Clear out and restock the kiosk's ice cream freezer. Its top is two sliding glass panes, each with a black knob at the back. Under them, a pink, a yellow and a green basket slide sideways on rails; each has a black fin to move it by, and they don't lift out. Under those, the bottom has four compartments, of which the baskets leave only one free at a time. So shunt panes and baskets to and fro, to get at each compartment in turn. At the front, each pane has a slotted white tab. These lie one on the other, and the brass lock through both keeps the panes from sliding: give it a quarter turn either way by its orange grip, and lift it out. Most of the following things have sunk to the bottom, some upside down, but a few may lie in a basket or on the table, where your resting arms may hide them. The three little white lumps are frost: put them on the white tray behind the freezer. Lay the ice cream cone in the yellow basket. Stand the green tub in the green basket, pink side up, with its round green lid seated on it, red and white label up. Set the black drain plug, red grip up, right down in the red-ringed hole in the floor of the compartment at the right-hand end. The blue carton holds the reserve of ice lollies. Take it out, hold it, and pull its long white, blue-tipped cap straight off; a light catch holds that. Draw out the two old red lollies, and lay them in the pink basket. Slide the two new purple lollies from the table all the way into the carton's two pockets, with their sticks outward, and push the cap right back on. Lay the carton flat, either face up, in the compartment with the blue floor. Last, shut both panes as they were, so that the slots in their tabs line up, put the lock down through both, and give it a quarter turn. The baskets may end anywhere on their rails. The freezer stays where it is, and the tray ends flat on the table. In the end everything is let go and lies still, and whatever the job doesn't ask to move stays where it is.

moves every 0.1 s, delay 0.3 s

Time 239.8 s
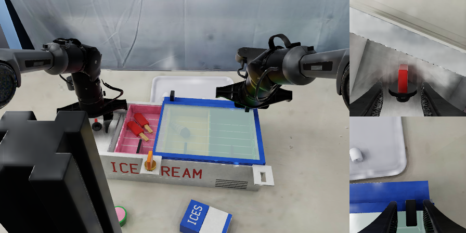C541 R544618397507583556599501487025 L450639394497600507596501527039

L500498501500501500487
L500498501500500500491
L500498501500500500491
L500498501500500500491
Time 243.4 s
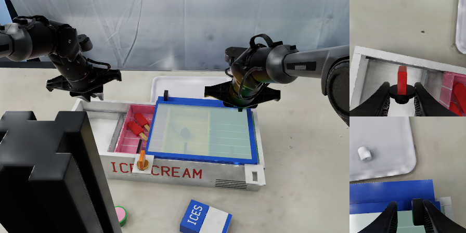C541 R537618397509584554599499485025 L452616400511590541599485507025

R448499504 L498492509517506498490
R447498504501498502500 L496492507517506499490
R445498504501498502500 L494491506518506500490
R448498503502498502500 L494491505517505500490
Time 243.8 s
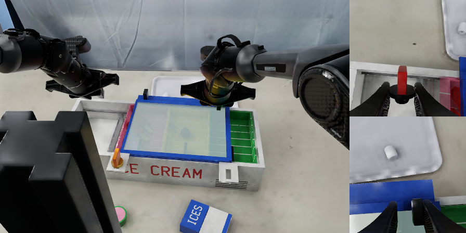C541 R524618399510583554599498485025 L452616401517582554598482496025

R446498503502498503500 L492491502518504501490
R443498503502498504500 L490490500519504502490
R447498503502498503500 L489491499518503502490
R447498502502497503500 L488491497518503503490
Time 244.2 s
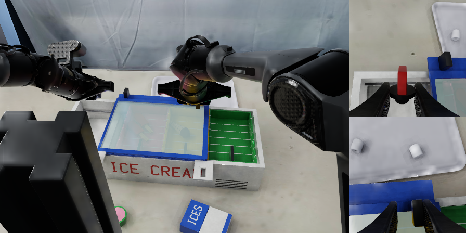C541 R511618400511584554599497485025 L450615401522572566598484485025

R450498501501497503500 L487491496517502504490
R454498501501498503500 L486492496516501504490
R459498500501498503500 L487492497514500503490
R470498499502498503500 L491492500510499502490
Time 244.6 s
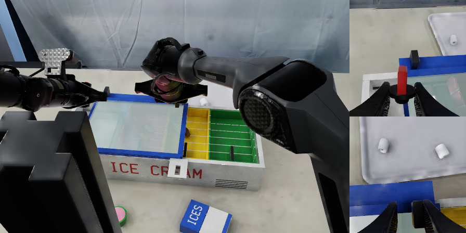C541 R498619402511583554599497485025 L447614399524561576597491477025

R479498499502497503500 L491492499509499502490
R484499498501497503500 L489493498509499503490
R485499498501497502500 L488494496509499503490
R485498498501498502500 L488495497509499503490
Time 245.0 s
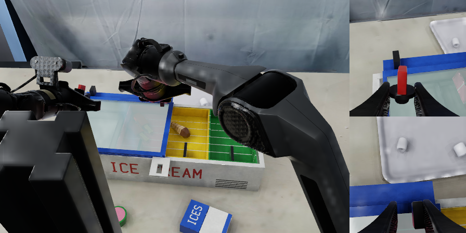C541 R490619403510583554599498484025 L445614397523553582597497475025

R485498498501498502500 L489494498508498502490
R487499498501498502500 L490494498508498502490
R490499498501498502500 L490494498508498502490
R492499498 L491494499507498501490
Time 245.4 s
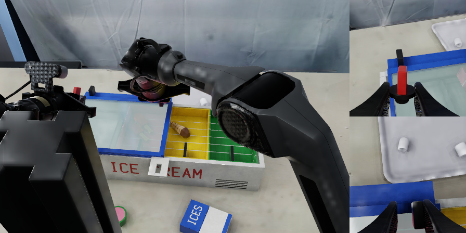C541 R490619403510583554599498484025 L442614395522548585596502474025

R494499498 L492494501505498500490
R496499498 L494494502504498500490
R498499498 L495495503503498500490
R498500498 L495495503503498500490
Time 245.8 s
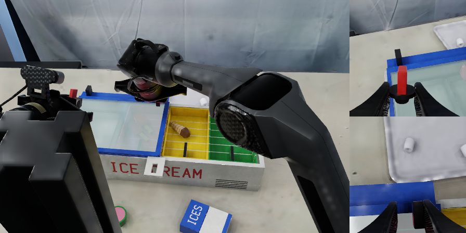C541 R488619403509583555599499486025 L441613393522543587596506473025

L495496503503498500490
L496496503502498499490
L496497503
L497498502
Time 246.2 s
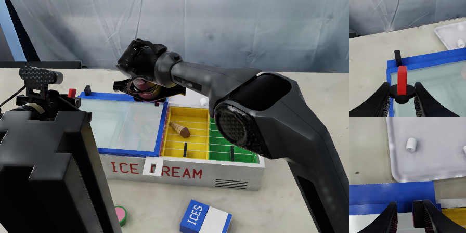C541 R487619403508583555599500486025 L440613393521542588596506474025

L498499502
hold
hold
hold
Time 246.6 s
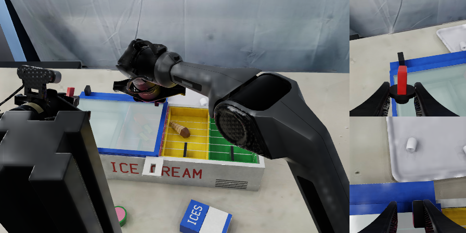C541 R487619403508583555599500486025 L439612393520541589597506475025

hold
R505484489
R511468479499499500500
R519469470498498500535
R527477468498497499535
R533489473497498497521
R540499476496499496500
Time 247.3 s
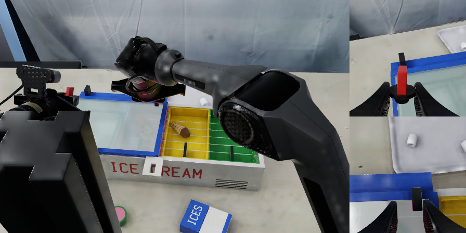C541 R486614398506584555599501488032 L439612393520541589597506475025

R543502476496499495500
R541501477496499496500
R540500476496498496500
R540501474496498496500
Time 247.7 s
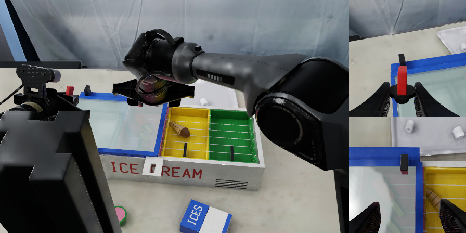C541 R491609385501585552600502494059 L439612394520541589597506475025

R538501476496498496500
R537502474495498495500
R536503471495497495500
R535504472495497495500
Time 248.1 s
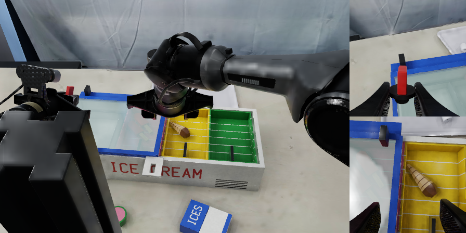C541 R499608374500588548600501498059 L439612394520541589597506475025

R533505470495497495500
R531507468494496495500
R528507470494496495500
R523510468493495495500
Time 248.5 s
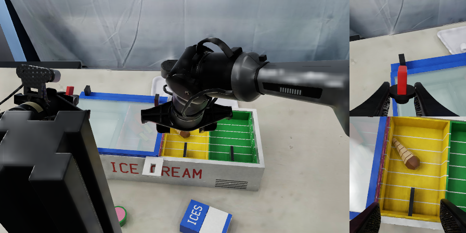C541 R506608363499590544600500503059 L439612394520541589597506475025

R519513465492495495500
R517514466491495494500
R507517470491495493500
R498519473490494493500
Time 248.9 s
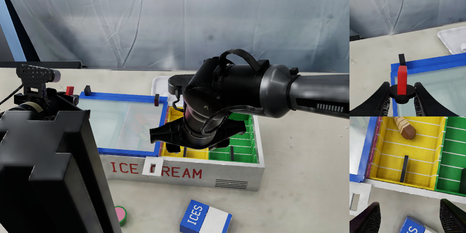C541 R509609351496592538599500511059 L439612394520541589597506475025

R494520478491495494500
R489523484491495493500
R483523489492495493500
R482521494493496494500
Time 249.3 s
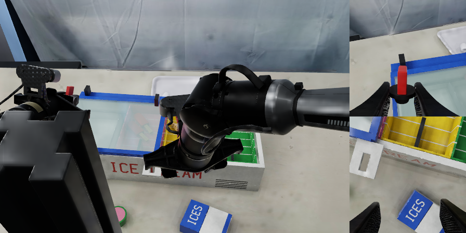C541 R506612339493595529598501520059 L439612394520541589597506475025

R479520498494496495500
R476520501494496495500
R477519503495496495500
R475519505495496495500
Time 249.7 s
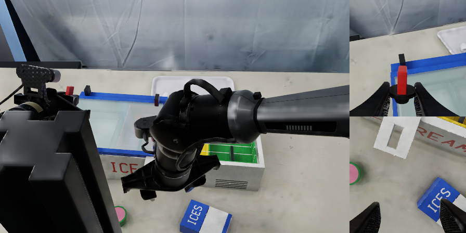C541 R496619334494598521596500527059 L439612394520541589597506475025

R476519506495497495500
R479518507495498495500
R491513507496499495500
R496511508497499494500
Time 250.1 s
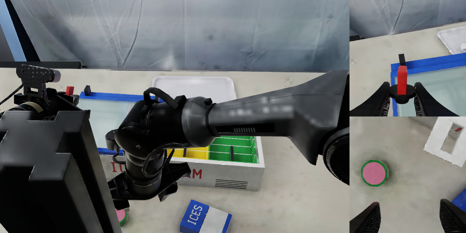C541 R484624332493599515594501533059 L439612394520541589597506475025

R497510508497499494500
R497511509498499495500
R500510509498500495500
R502509510498500495500
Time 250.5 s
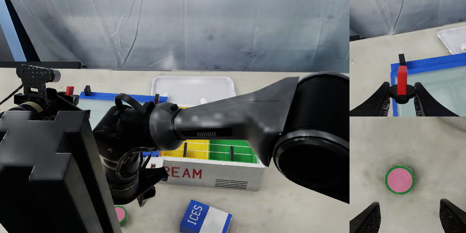C541 R475628332493599511593502537059 L439612394520541589597506475025

R504508510498500495500
R505507510498500495500
R506507510498501495500
R505507510498501495500
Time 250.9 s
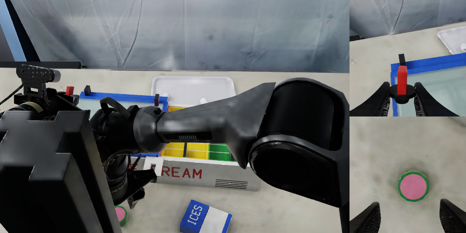C541 R471630332493599510592502539059 L439612394520541589597506475025

R507506510499501495500
R510505510499501495500
R512504511499501495500
R513504511499501495500
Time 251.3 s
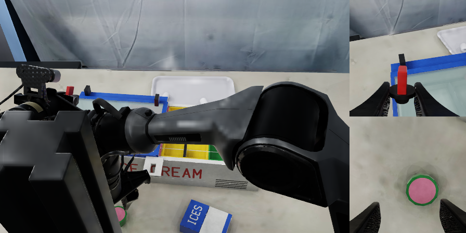C541 R468631332494599508592503539059 L439612394520541589597506475025

R514504511500501495500
R514504511500501496500
R512503511500502496500
R510503509500501497500
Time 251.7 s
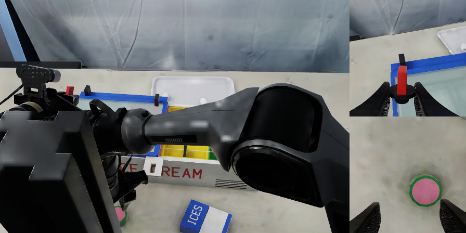C541 R467632331494600508592502540059 L439612394520541589597506475025

R507503505
R503501503
R501501501
R501500501
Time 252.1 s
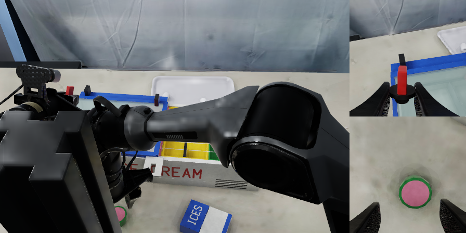C541 R470632333497600507592500539059 L439612394520541589597506475025

hold
hold
hold
R501509501
